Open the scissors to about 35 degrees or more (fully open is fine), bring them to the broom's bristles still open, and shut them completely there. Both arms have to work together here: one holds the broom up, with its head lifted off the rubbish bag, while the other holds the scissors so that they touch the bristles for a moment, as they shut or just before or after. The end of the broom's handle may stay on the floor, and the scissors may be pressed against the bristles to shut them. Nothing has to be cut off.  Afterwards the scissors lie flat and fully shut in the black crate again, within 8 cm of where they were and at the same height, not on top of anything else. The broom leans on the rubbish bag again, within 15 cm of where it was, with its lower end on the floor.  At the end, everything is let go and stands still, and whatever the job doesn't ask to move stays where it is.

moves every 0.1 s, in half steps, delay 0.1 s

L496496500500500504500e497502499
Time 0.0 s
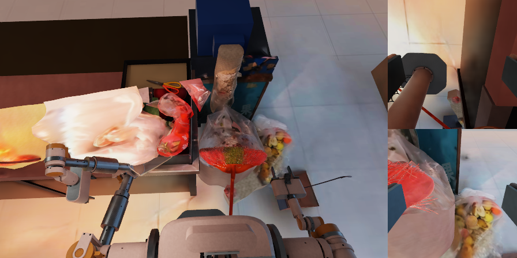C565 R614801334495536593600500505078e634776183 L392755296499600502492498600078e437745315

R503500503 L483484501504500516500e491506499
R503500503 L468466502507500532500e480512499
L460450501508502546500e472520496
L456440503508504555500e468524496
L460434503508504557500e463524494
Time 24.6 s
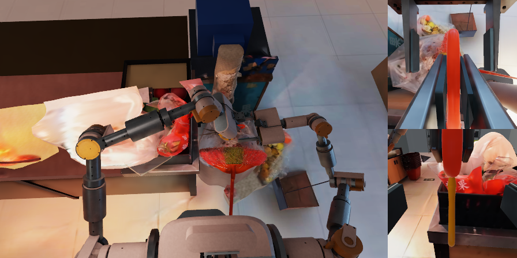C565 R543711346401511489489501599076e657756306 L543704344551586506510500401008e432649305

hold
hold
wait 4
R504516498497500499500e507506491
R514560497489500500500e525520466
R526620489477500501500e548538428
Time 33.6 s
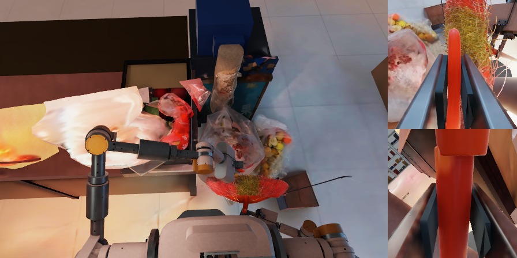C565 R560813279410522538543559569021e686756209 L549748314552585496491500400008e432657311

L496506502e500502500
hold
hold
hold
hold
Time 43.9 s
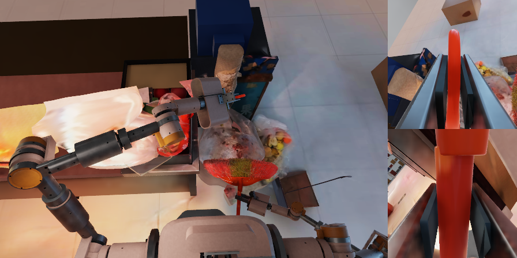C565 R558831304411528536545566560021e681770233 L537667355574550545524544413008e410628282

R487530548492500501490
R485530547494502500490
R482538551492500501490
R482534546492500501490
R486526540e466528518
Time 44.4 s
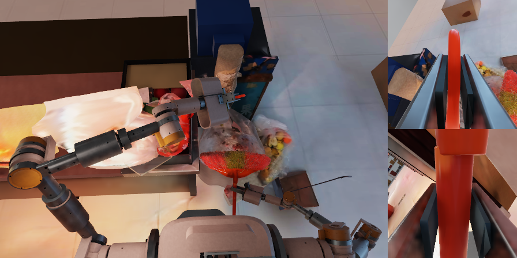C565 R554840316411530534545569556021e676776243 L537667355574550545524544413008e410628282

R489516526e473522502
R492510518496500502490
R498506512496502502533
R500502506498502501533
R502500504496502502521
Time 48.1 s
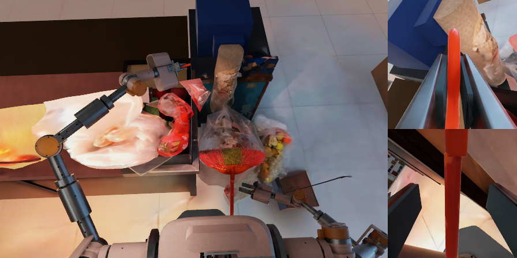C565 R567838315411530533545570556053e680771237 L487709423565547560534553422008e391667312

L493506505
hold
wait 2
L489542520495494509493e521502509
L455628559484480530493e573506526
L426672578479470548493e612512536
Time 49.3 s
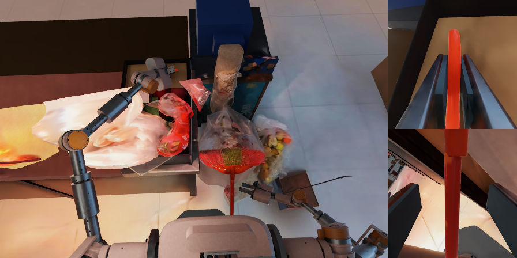C565 R567838315411530533545570556053e680771237 L474735438539566564535554424008e408671318

L497504499
L499504498
L499504498
hold
L500502500498500501540
L500502500498500501540
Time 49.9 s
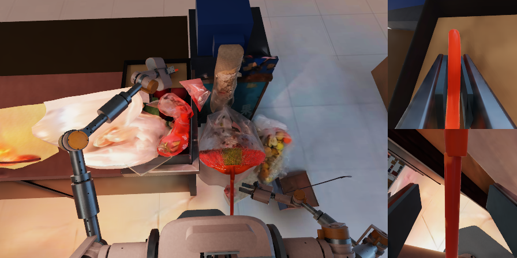C565 R567838315411530533545570556053e680771237 L474735438538567564534554423016e408671318

L501498502500498500540
L501498502502500499526
L500496500502500499512
L500500500
hold
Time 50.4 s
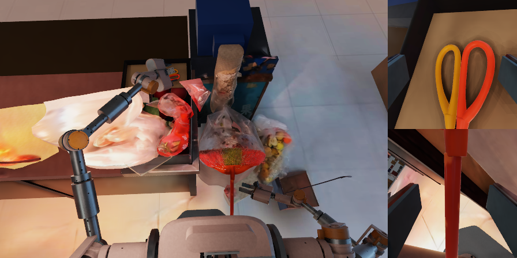C565 R567838315411530533545570556053e680771237 L474737437538567563535553423072e408671318

hold
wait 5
L494488490e491486493
L480460467e470454475
L470442448e455432460
L471450456e461444464
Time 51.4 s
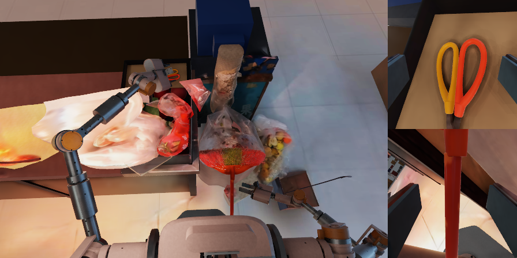C565 R567838315411530533545570556053e680771237 L472732433538567563535553423072e405667315

L485478480e482476483
L498494494
hold
hold
hold
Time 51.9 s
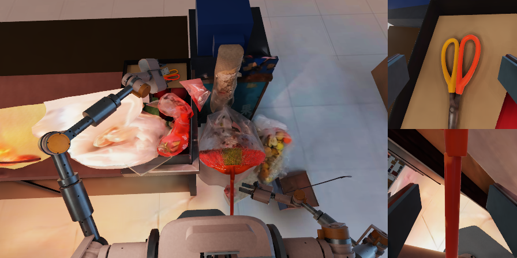C565 R567838315411530533545570556053e680771237 L469727429538567564535553423072e401660311

hold
hold
hold
hold
hold
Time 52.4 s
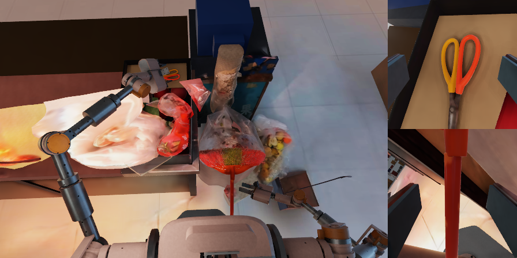C565 R567838315411530533545570556053e680771237 L469727429538567564535553423072e401660311

hold
hold
hold
hold
hold
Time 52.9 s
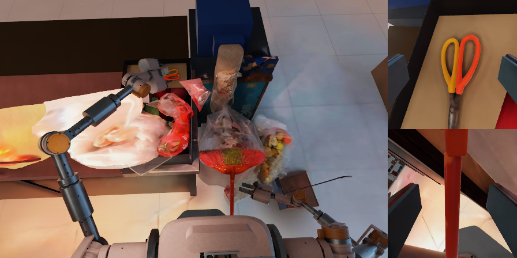C565 R567838315411530533545570556053e680771237 L469727429538567564535553423072e401660311

done
